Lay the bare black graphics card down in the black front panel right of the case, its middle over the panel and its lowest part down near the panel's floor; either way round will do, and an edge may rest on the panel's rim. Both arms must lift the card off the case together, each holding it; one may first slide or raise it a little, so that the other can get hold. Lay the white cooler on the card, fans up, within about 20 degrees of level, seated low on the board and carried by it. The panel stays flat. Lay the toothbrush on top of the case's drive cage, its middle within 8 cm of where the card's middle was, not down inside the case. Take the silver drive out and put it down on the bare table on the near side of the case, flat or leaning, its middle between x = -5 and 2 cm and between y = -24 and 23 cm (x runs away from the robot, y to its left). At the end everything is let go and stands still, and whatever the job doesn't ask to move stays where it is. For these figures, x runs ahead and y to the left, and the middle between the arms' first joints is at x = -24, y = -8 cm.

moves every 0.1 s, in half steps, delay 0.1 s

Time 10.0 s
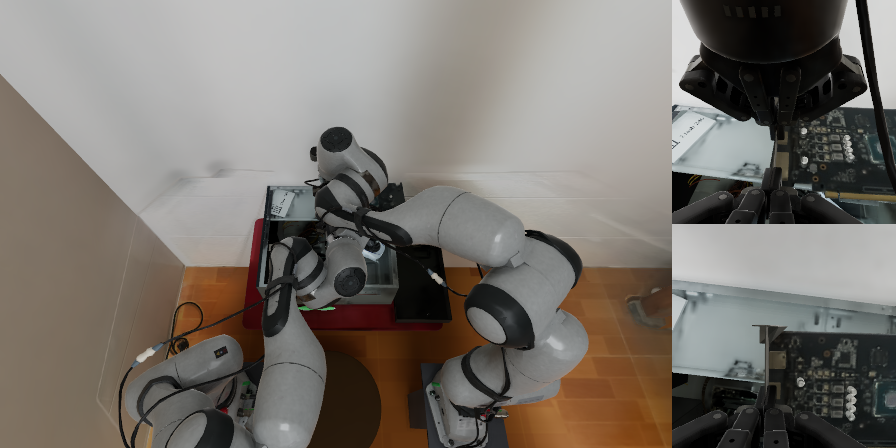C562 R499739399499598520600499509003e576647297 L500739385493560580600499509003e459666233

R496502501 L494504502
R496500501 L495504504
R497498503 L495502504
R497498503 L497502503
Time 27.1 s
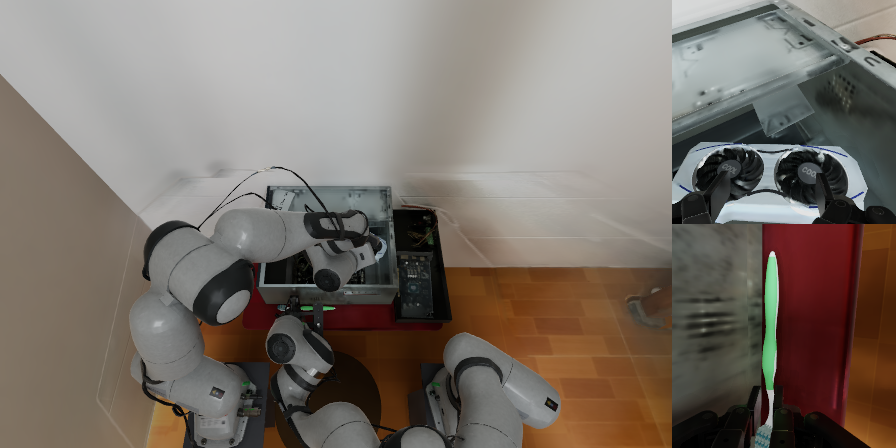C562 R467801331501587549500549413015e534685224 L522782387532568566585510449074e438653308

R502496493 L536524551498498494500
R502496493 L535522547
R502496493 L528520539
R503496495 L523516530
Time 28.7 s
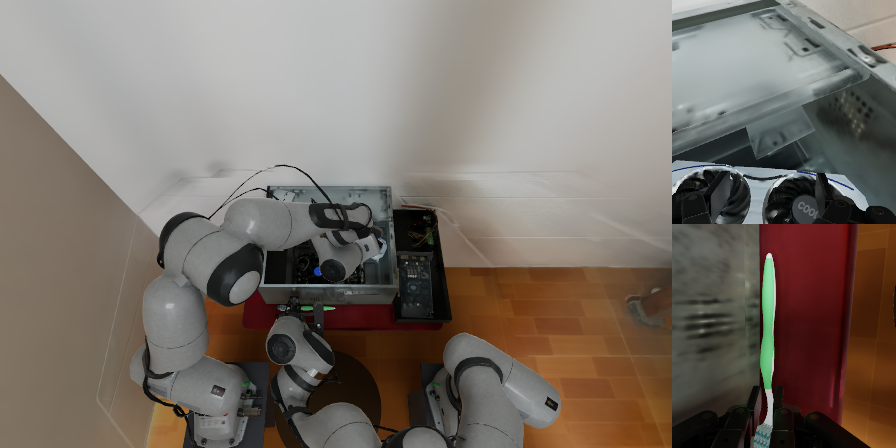C562 R468800330501587549499549413015e534685223 L528787394534567565586504450074e440659317

L496494499
L496494499
L496494499
L496494499
L496494499
R499502504 L498498507
R499504509 L500500513502500499500
R498506511 L503506522504502499500
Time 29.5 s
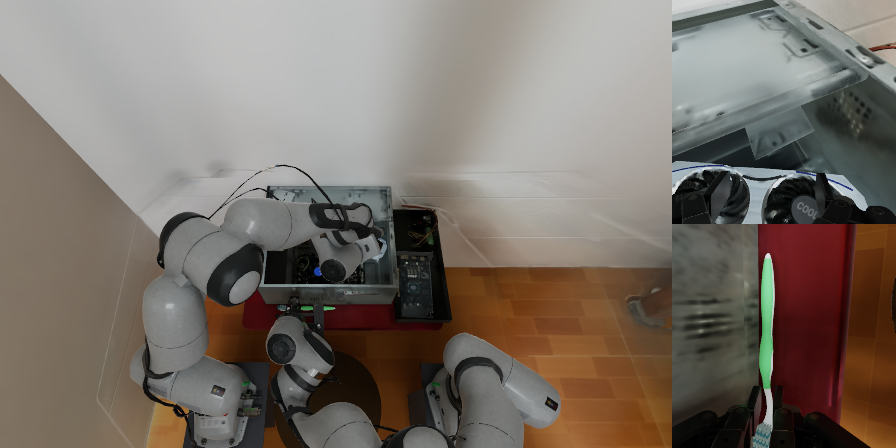C562 R468800330501588548499548412015e534684224 L528786395534567566586505450074e440659317

R496510514 L506512530
R495512516 L510518530
R493516517 L514528529
R493518517 L517536526
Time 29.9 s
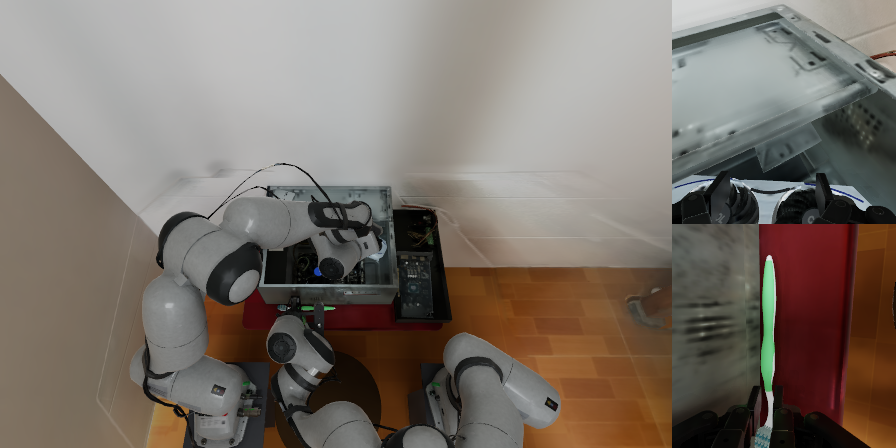C562 R468800331501588548498548412015e534685224 L527785398535565567586507449074e439660318

R491520516 L519542525
R488520515 L519542525
R486520515 L519542525
R485520513 L518542523
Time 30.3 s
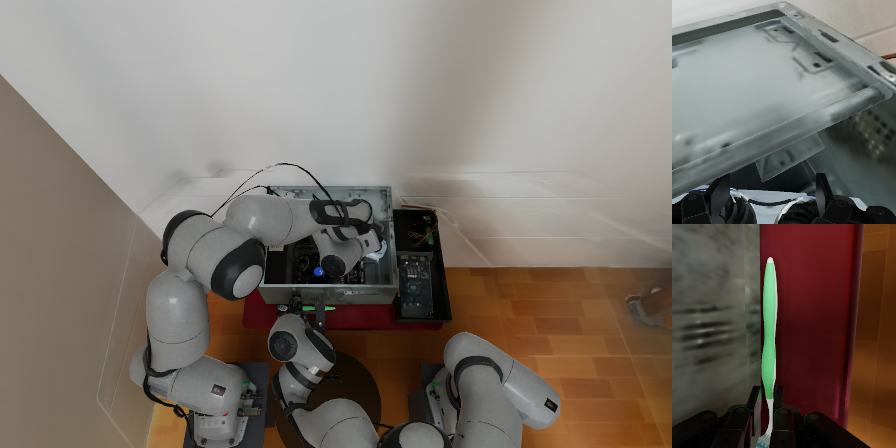C562 R469802332502588548498548412015e533685225 L529787401535565567586506449074e440662321

R484520514 L518540523
R484518514 L518540523
R483514512 L518540523
R482512510 L518540521
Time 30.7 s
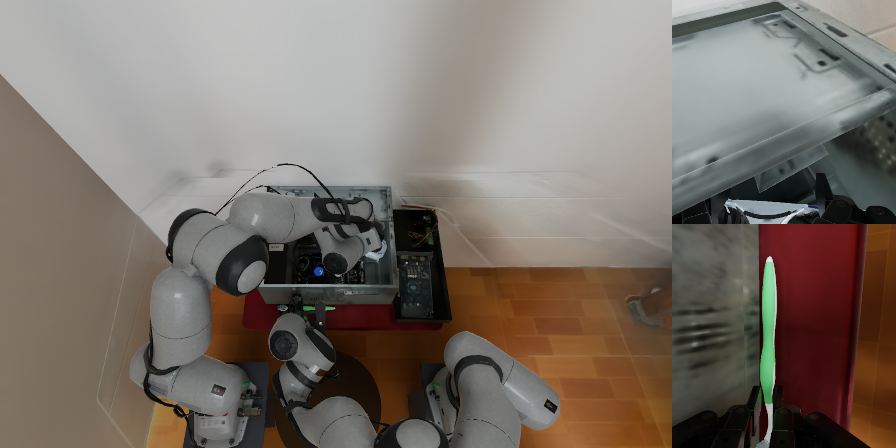C562 R469803333502588548499548412015e532685226 L530789403535565567586505450074e441665323

R484510510 L517540520
R484510508 L513536515
R484510510 L511532509
R486510509 L510528505
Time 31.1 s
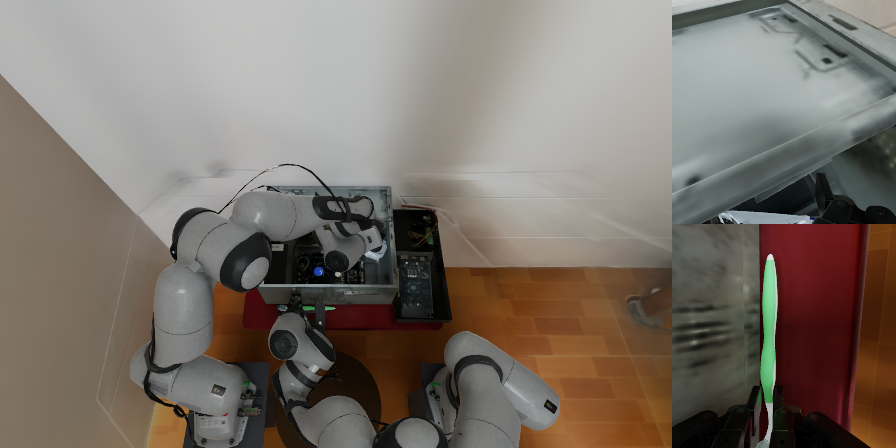C562 R469804333501588548499548412015e532685227 L531791405535565567586505450074e442667325

R490508508 L508524504
R494504506 L508522504
R497502505 L508522504
R499502504 L508522504
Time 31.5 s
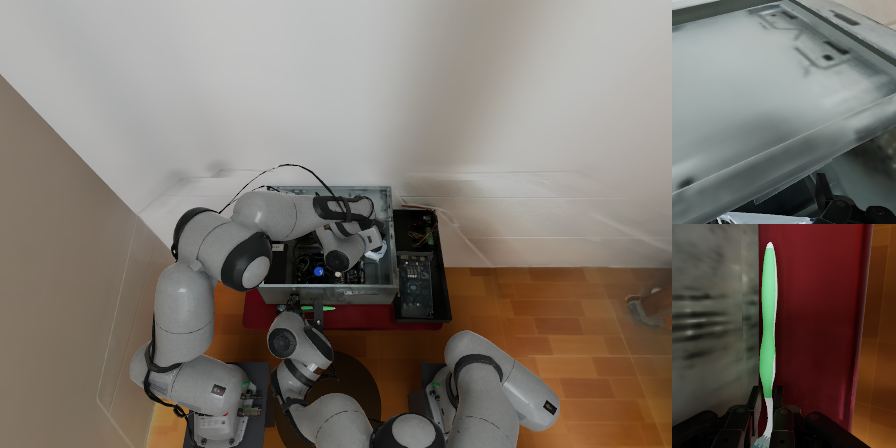C562 R467805334500588547499547412015e531685228 L532792406535565567586505450074e442668326

R502502506 L507518502
R502502506 L504512501
R504502505 L504504499
R504502505
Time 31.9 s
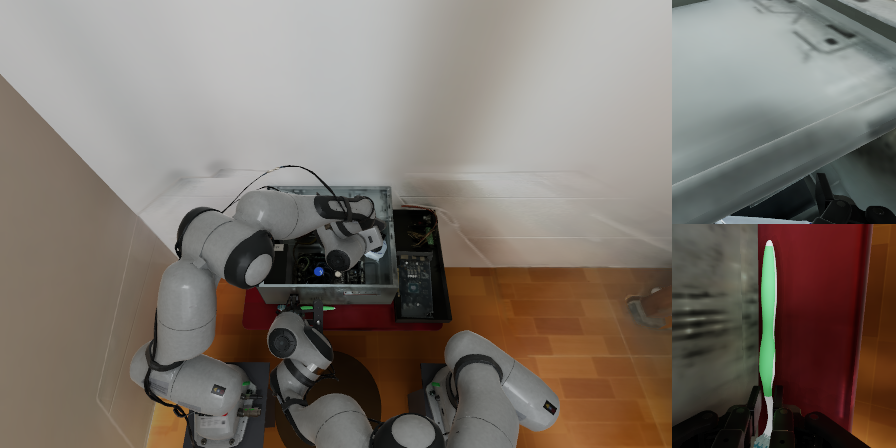C562 R467805334500588547499547412015e531686228 L532795407535566566586505449074e443670328

R504502505 L499498496
R504502505 L498498494
R504502505 L499498496
R504502505 L499498496
R504502505 L497498497
R504502505 L497498497
R504502505 L497498497
R504502505 L497498497
R504502505 L493498492
R504502505 L489498487496498501500
R504502505 L485498482494496502500
R504502505 L480498477492494503500
R504502505 L476498472491492503500
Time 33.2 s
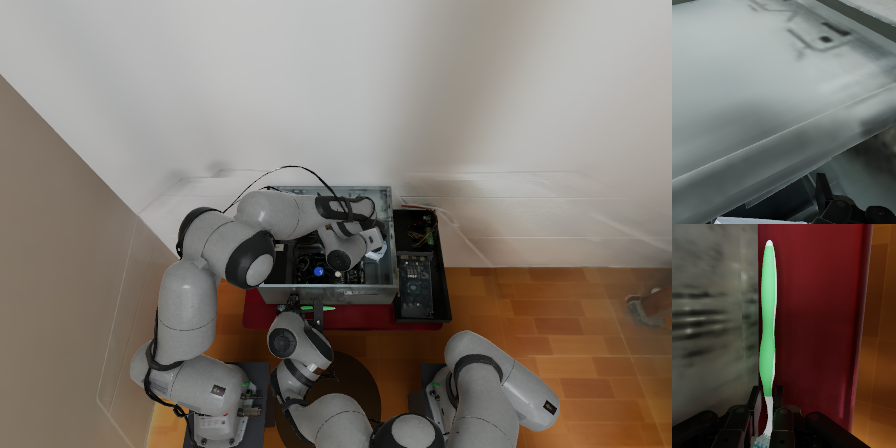C562 R467805334500588547499547412015e531686228 L533795406536566566586505449074e443670328

R504502505 L473498469489490504500
R504502505 L469498464485488507500
R504502505 L468500462484486508500
R504502505 L466500461482486508500
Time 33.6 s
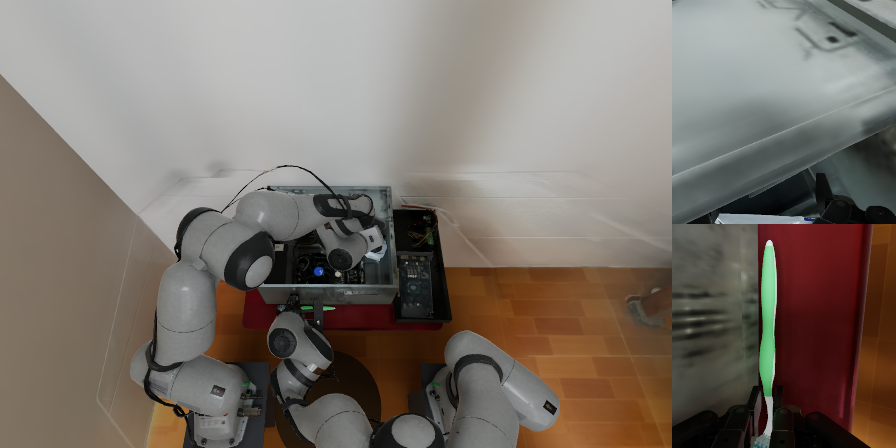C562 R467805334500588547499547412015e531686228 L531795405533569565588503452074e443668326

R504502505 L465502459479486507500
R504502505 L464502457479486507500
R504502505 L464504455477484508500
R504502505 L463504453477484508500
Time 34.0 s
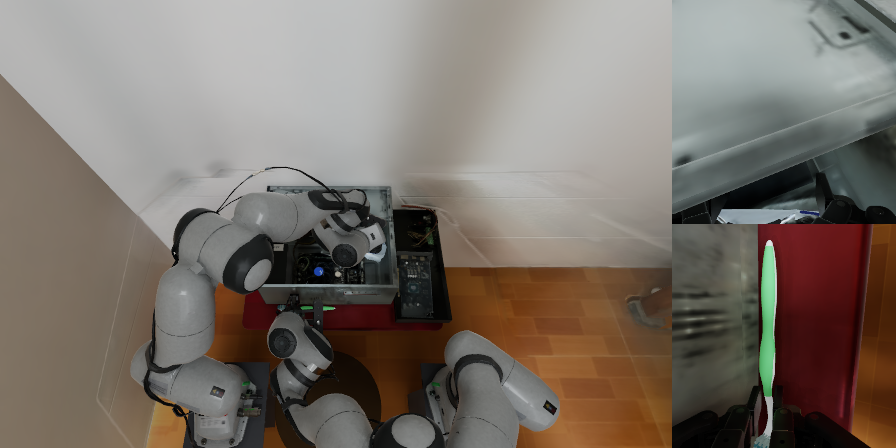C562 R467805334500588547499547412015e531686228 L529794401527575560591501458074e443666324

R504502505 L463506451475484508500
R504502505 L462506450475484508500
R504502505 L461506448475484508500
R504502505 L461504446477484508500
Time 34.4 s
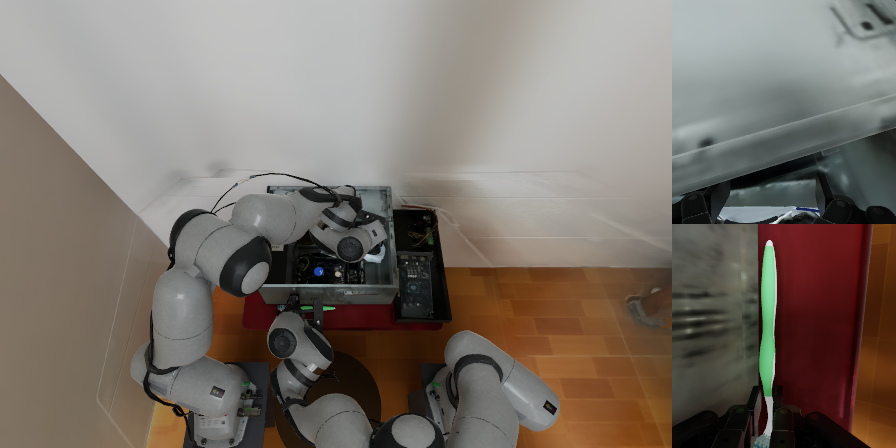C562 R467805334500588547499547412015e531686228 L527794398520582554594500465074e442664322

R504502505 L461504441478484510500
R504502505 L462504443480488509500
R504502505 L462508443482490508500
R504502505 L464512451486492509500
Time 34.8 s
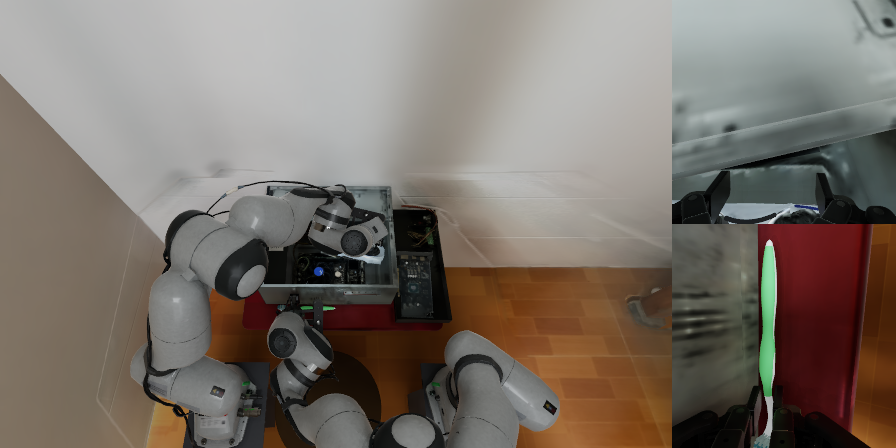C562 R467805334500588547499547412015e531686228 L525793394516586548596498472074e441662321

R504502505 L468514456488494508500
R504502505 L471504459490496508500
R504502505 L474492460492498507500
R504502505 L471462457494498506500
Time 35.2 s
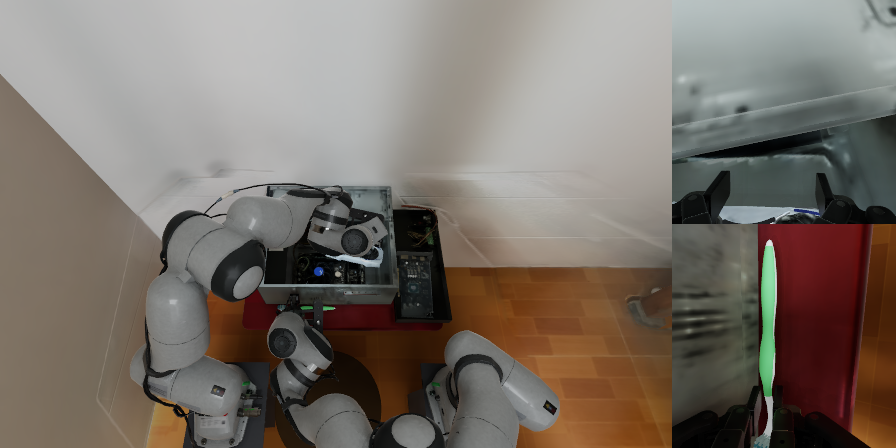C562 R467805334500588547499547412015e531686228 L524793392515588546596498473074e440661319

R504502505 L469434453494496506500
R504502505 L459390455497502509500
R504502505 L447352463501510515500
R504502505 L433334470504516520500
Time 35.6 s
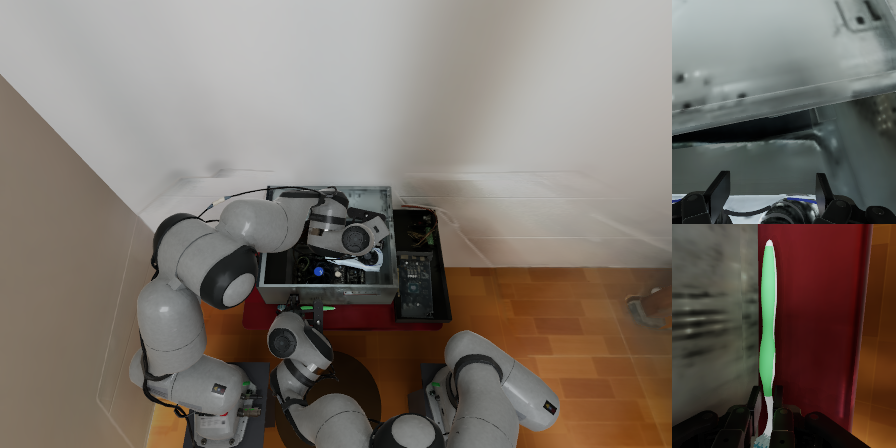C562 R467805334500588547499547412015e531686228 L524786387515589542596497472074e437656313

R504502505 L419330472507520521500
R504502505 L404360478508522523500
R504502505 L393388483508524525500
R504502505 L384428495508534531500
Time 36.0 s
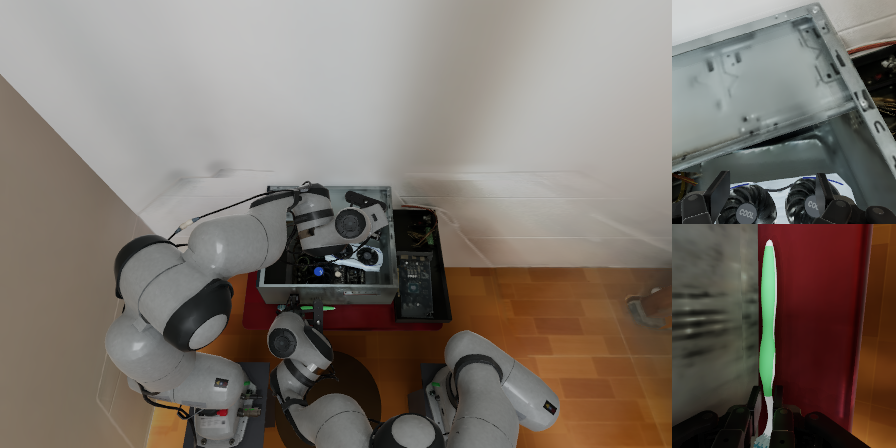C562 R467805334500588547499547412015e531686228 L518762386514589543592505461074e431646296

R504502505 L385456503506546538500
R504502505 L376484514506556542500
R504502505 L370498523506562544500
R504502505 L362510530506564544500
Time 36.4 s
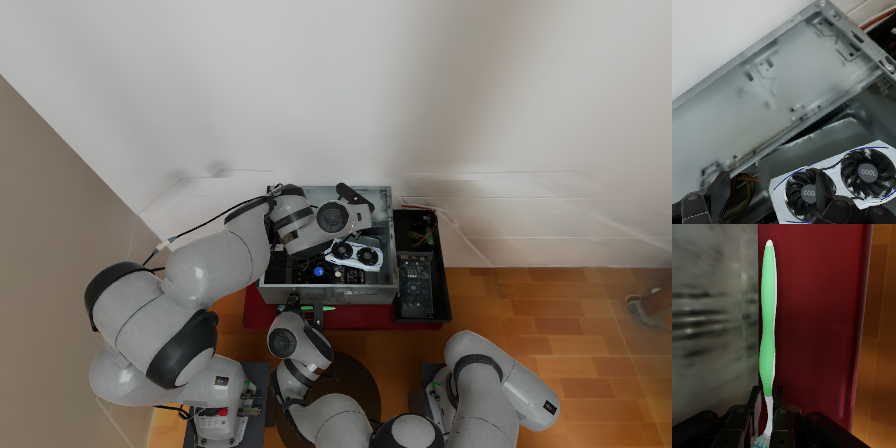C562 R467805334500588547499547412015e531686228 L502756388508589545577523440074e427643283

R504502505 L361514532508566542500
R504502505 L360516535508566542500
R504502505 L360516535510568543500
R504502505 L370512533510564541500
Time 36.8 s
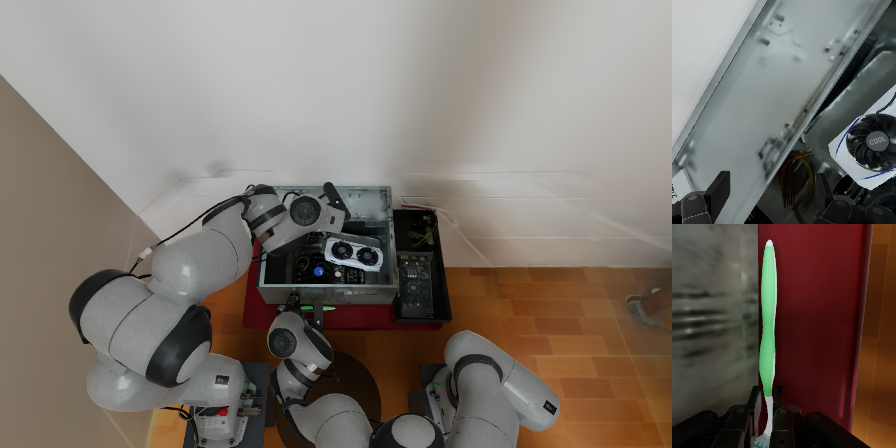C562 R467805334500588547499547412015e531686228 L483759394504589545546538420074e424642282

R504504505 L381508530511560539500
R502504506 L402504522509550533500
R503506508 L419502517507542527500
R503506508 L442500511507530521500
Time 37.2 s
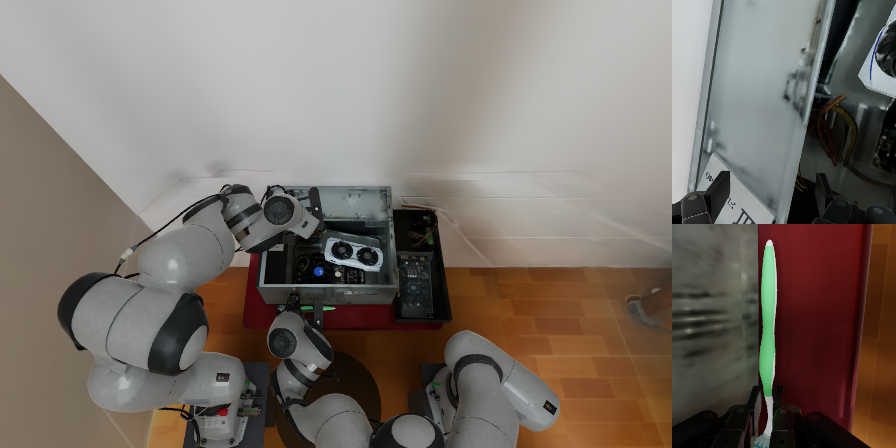C562 R467805334500588547499547412015e531686228 L467762399502588547516546413074e422642283

R503506508 L458498506505522515500
R503506508 L473496503503514509500
R503506508 L483494499502510506500
R503506508 L487494500501506504500
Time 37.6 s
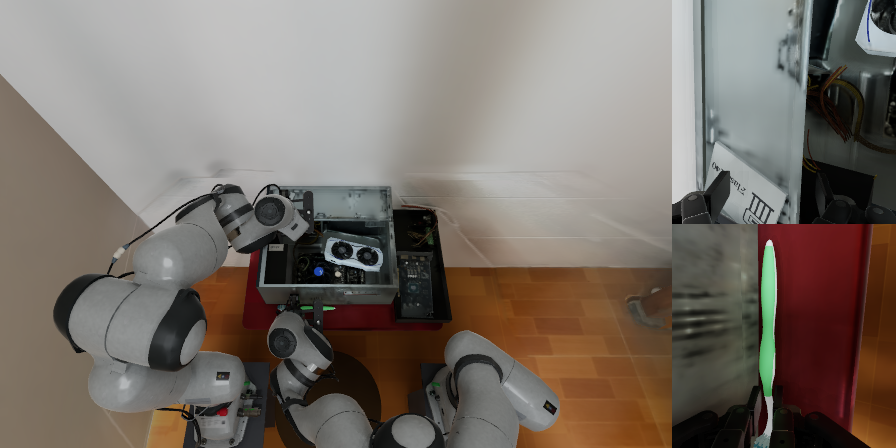C562 R467805334500588547499547412015e531686228 L461763401501587549501549413074e421642284

R503506508 L489494498
R503506508 L489494498
R503506508 L489494498
R503506508 L489494498
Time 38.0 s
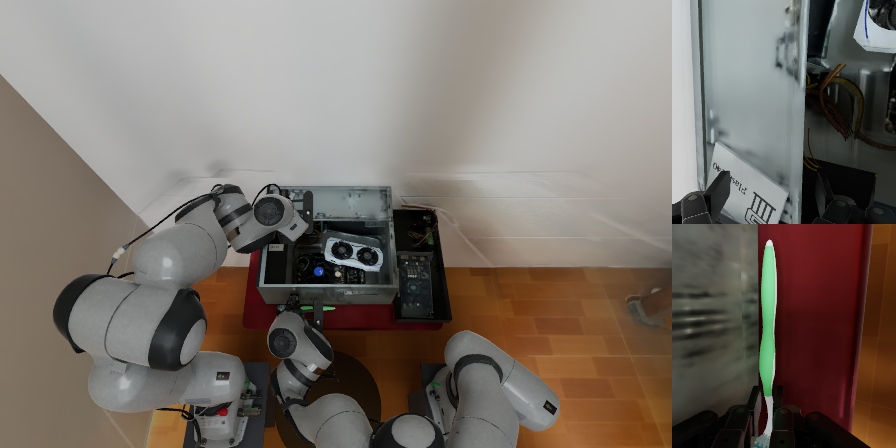C562 R467805334500588547499547412015e531686228 L461763401501587549499549413074e421642284

R503506508 L491494497
R503506508 L493494498
R503506508 L497494497
R503506508 L499496498
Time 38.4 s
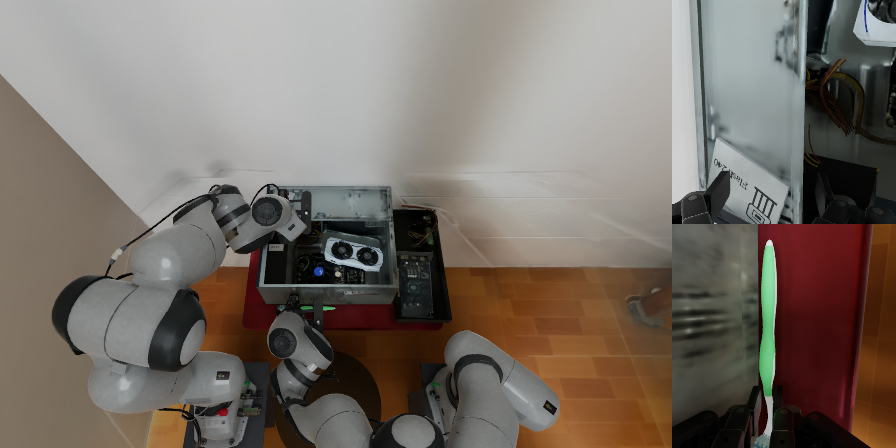C562 R467805334500588547499547412015e531686228 L459762401501587549498549413074e421642283

R503506508
R503506508
R503506508
R503506508
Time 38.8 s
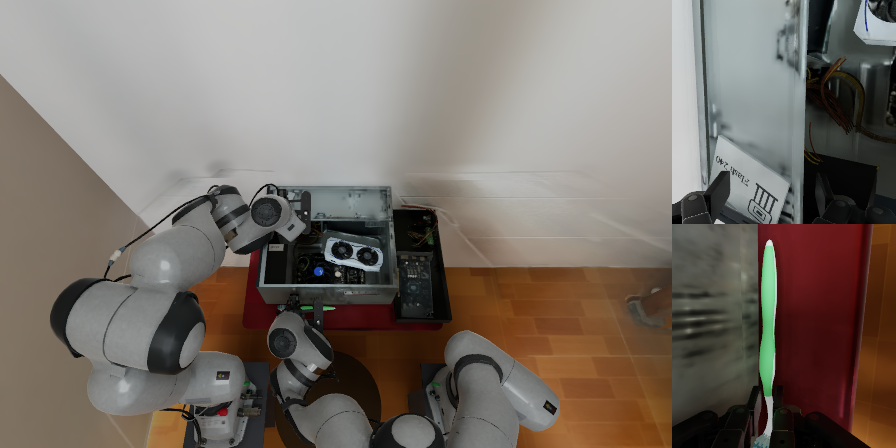C562 R467805334500588547499547412015e531686228 L459762401501587550499550413074e421642282

R503506508
R503506508
R503506508
R503506508
R503506508
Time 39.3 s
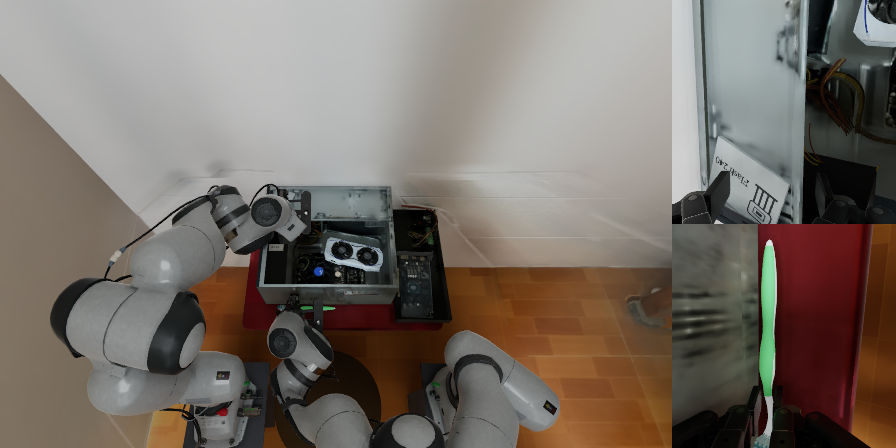C562 R467805334500588547499547412015e531686228 L459762401501587549499549413074e421642282

R503506508
R503506508
R503506508502500499485 L498510501500500500492
R503506508502500499485 L496516501500500500492
R503506508502500499486 L494526502500500500493
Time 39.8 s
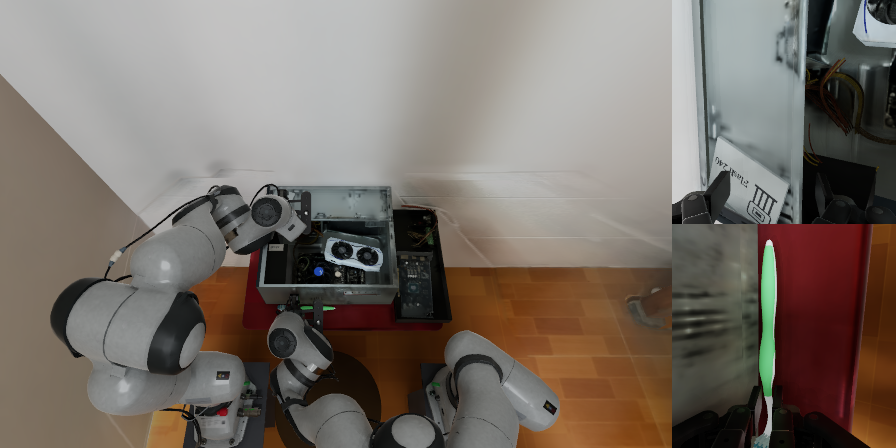C562 R467805334500588548499548412011e531686228 L459762401501587549499549413070e421642282

R504506507502502499493 L495534504
R504506507502502499493 L497540505
R504506507502502499493 L503546508
R504504499 L508546504
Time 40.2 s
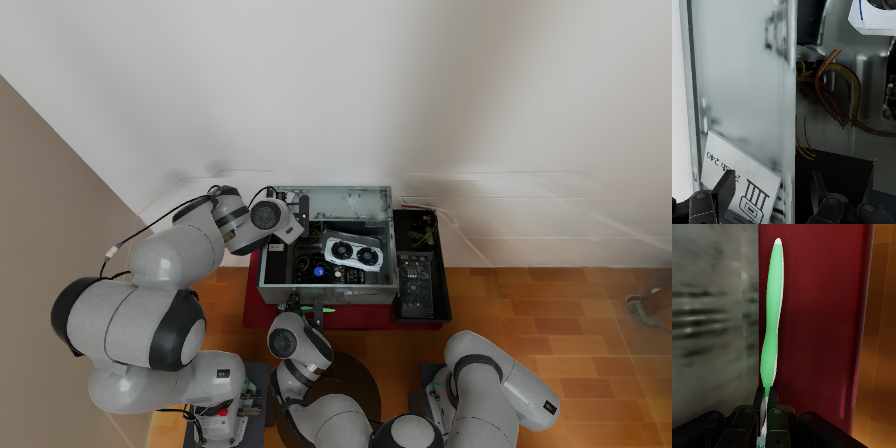C562 R467805334500588548499548412007e530686228 L457765400499587550497550413066e421642284

R505502490 L509544503
R504498480 L511538502
R505494471 L513532502
R507476464 L513522506
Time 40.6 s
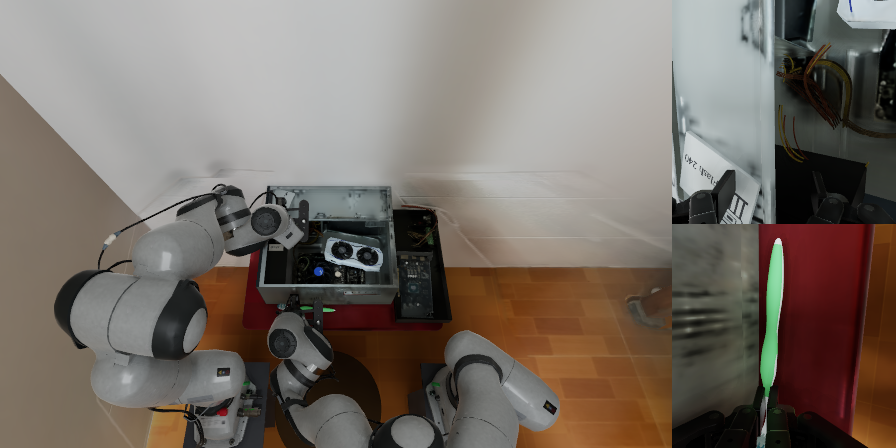C562 R466805334500588548500548412007e531686227 L457769398499587549498549413066e420642287

R511458456 L513520508
R521430457 L516520511499496496500
R533406459 L520520514499492496500
R545398466 L525520519499486498500
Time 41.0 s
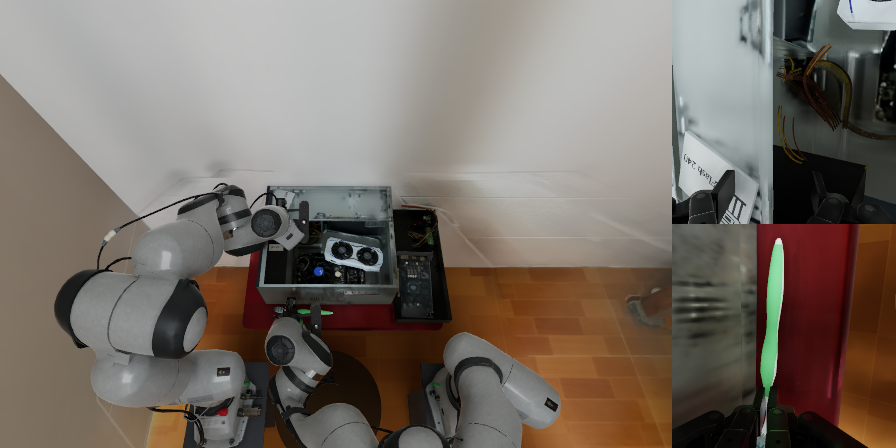C562 R465800330498587549500549413007e534686223 L457770398500587550499550413066e420643287

R555400469496504495493 L529520524499484498500
R558424472494506496493 L532520527500482500500
R557450475492506494493e558450489 L533520529500482500500
R551478476490506495493e540458499 L537520528500484500500
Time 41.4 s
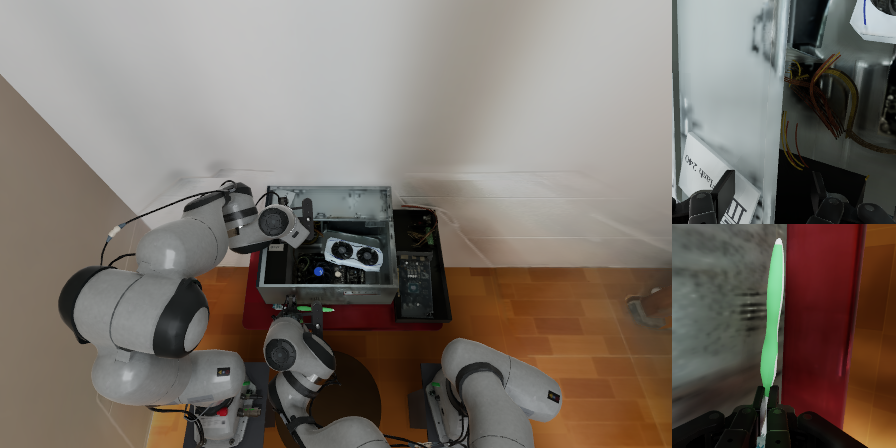C562 R466785328497585552500552415007e543683217 L459770399496587550506550414066e421643288

R544494481491506492493 L542520524500488500500
R540502482492504494493 L545520521499492498500
R537504483492504494493 L548520518
R537504485492504494493 L549520515
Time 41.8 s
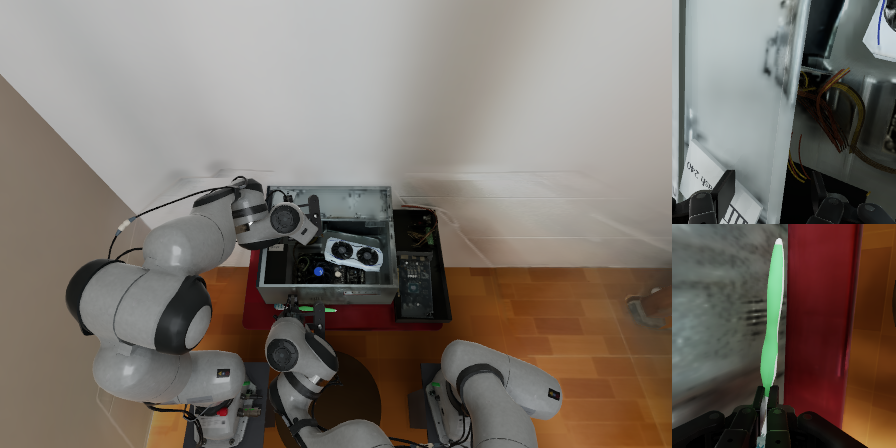C562 R468782327498586552499552414007e545682215 L463770401494587550510550414066e422643290

R537504483492504494493 L551520514
R530502483492504494493 L547518514
R520502485493502498493 L543516515
R510502486494502500493 L531512517
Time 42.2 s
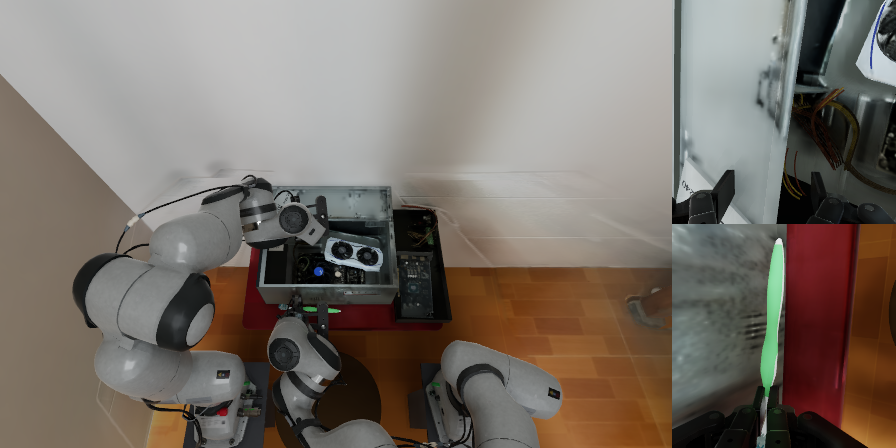C562 R471783327501586551500551414007e546681215 L469771400494587549510549414066e423644292

R502502493 L523512518
L514512516
R495498504 L512512517
R496498506 L511512515
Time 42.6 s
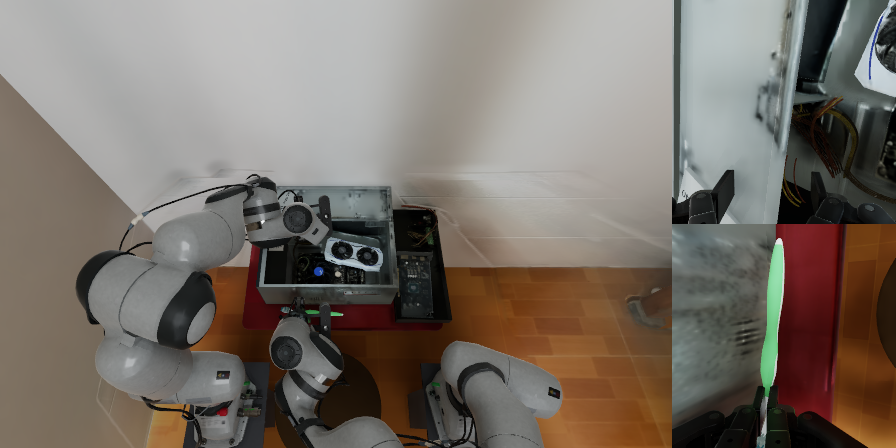C562 R473783325501588548499548412007e548677217 L471771401494587549510549414066e423644294

R496500508 L511510515
R496500506 L511510513
R496500506 L508508512
R496500506 L503506508
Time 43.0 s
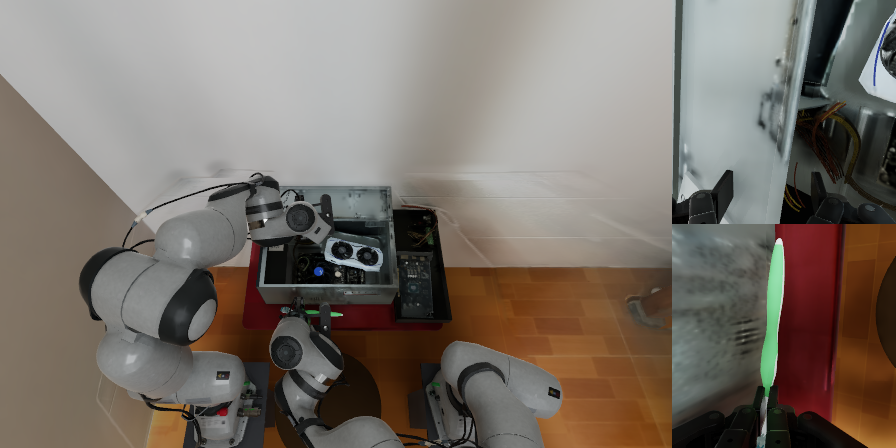C562 R473783325501588547499547412007e548677217 L472771402494587549511549414066e424645295

R496500506 L499506504
R500500500500500500493 L500500500
hold
hold
